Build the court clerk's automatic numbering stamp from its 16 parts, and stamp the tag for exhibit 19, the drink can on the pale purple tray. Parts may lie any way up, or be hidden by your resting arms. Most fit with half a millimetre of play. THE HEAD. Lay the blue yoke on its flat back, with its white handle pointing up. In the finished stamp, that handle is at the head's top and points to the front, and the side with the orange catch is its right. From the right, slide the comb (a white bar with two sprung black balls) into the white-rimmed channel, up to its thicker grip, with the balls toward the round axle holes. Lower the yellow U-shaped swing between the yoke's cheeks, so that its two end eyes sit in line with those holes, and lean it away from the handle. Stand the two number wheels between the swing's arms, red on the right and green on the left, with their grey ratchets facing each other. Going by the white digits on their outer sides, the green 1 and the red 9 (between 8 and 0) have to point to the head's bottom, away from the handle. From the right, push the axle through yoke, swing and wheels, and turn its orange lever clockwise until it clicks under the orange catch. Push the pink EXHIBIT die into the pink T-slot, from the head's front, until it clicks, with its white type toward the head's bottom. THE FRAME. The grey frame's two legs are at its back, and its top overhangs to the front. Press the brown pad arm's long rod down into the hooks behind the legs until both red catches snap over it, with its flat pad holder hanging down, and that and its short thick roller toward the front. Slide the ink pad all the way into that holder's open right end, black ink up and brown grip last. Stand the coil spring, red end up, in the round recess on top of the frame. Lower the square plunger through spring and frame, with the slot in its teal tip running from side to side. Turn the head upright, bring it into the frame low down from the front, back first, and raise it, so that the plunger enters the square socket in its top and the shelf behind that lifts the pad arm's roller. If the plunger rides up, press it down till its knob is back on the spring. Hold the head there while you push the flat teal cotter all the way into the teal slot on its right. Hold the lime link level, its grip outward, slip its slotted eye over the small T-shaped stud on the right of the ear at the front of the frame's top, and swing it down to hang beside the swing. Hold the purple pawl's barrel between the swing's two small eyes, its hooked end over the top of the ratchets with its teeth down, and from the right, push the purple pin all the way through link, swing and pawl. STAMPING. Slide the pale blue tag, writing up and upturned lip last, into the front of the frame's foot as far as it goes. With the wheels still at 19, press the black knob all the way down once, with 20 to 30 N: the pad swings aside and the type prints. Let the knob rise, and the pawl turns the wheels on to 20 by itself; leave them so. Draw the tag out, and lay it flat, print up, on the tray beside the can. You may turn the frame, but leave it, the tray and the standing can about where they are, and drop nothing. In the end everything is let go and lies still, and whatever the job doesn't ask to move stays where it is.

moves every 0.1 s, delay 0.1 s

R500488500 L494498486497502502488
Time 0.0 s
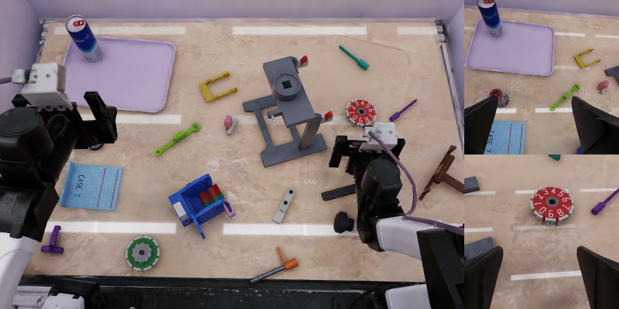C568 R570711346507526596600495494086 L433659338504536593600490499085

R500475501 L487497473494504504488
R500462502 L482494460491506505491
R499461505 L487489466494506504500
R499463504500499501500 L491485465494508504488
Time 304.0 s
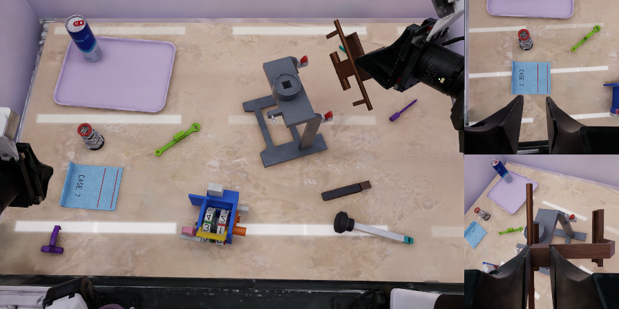C568 R555641354435527571575537555020 L417657309505560580600499494025

R514520519481506502490 L498502509503501501500
R501528521477505504490 L498502508
R489535519478503506490 L498502507
R483537515480502507490 L498500505
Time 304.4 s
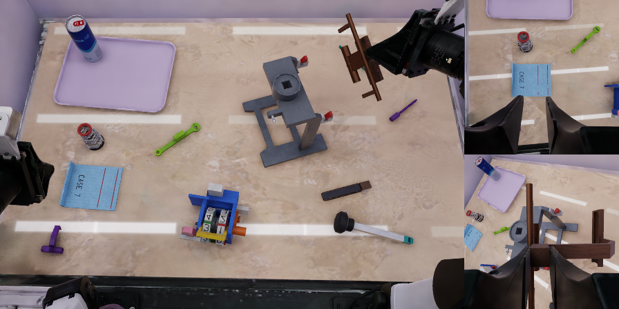C568 R560648362440539570578546542020 L417658310506558581600500493025

R477533509484501507490 L499499503
R476530508486500507490
R475531509487500507490
R475530511488499507490 L501502499
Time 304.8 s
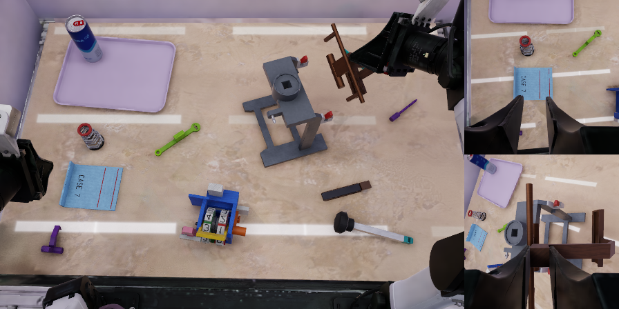C568 R554657365439545565576554535020 L417657311505557582600500493025

R476527510489499507490 L501502499
R478521508491499506490
R481515506493499506490
R484511504494498505490
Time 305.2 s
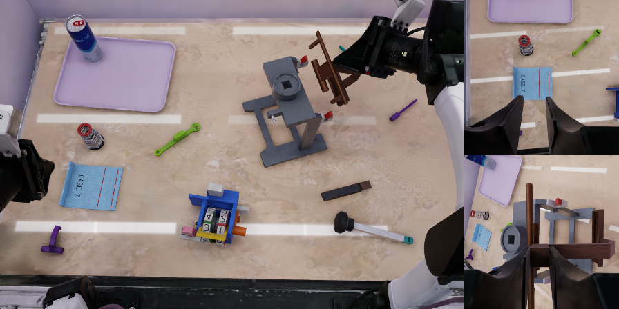C568 R549665368437548561574560529020 L417658311506557582600500493025

R488511503495498504490
R490512501496498503490
R491511501498498503490
R492511500498498503490
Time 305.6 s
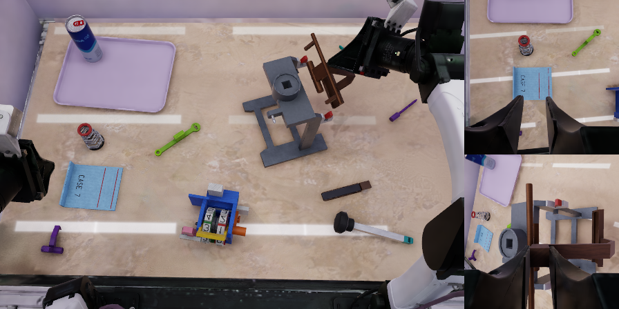C568 R548667369437549560574561528020 L417658311506557582600500493025

R492512500498498503490
R492508500498498503490
R492506500499498503490
R492504499498497502490
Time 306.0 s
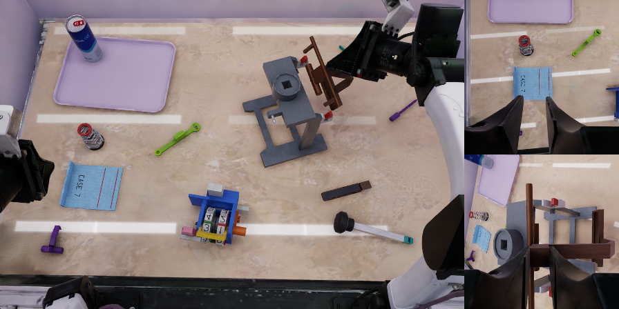C568 R548670370437548560574562528020 L417658311506557582600501493025

R492503499498497502490
R492502498498497502490
R492502498498497502490
R492501498498498502490
